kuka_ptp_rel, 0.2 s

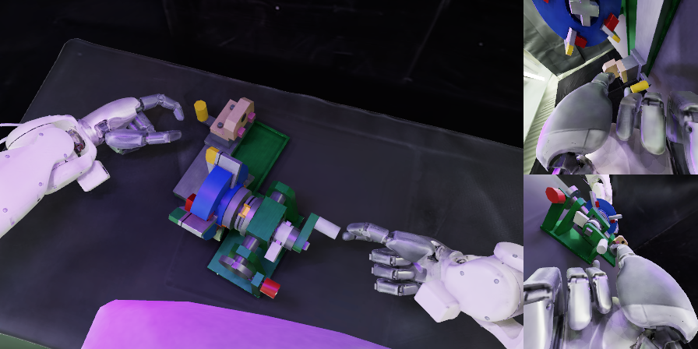R joints 91 -57 -32 96 21 6 -21, 403 -89 113, 2 100 -1, -2 1 100, 38, tips -47 -69 201, -43 -115 201, -21 -75 99, -2 -79 92, 15 -87 82. L joints 43 -50 35 64 -59 15 13, 532 245 99, 12 -93 -36, 89 26 -38, 35, tips -48 75 198, -47 121 200, -20 75 102, 0 77 96, 19 83 84. Camera 187 3 796, 38 9 -92, 24 -97 0

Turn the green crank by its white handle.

R: PTP_REL {A1 0.21, A2 0.08, A3 -0.26, A4 0.01, A5 0.07, A6 0.06, A7 0.07}
R: GRIP(40.4)
L: PTP_REL {A1 0.54, A2 0.75, A3 -0.30, A4 -1.08, A5 -3.09, A6 -3.69, A7 1.39}
